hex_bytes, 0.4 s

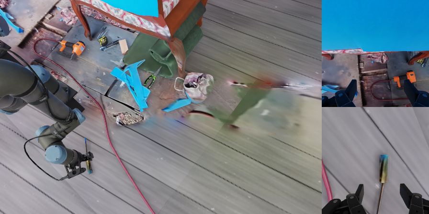R -465 1094 134, 0 100 0, -91 0 -41, 71. L -966 539 1164, 27 89 38, 82 0 -58, 88. Camera 1188, -2 92 39, 100 3 0

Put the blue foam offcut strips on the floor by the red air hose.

6DB2996B67FF80583701F800800800800800800000
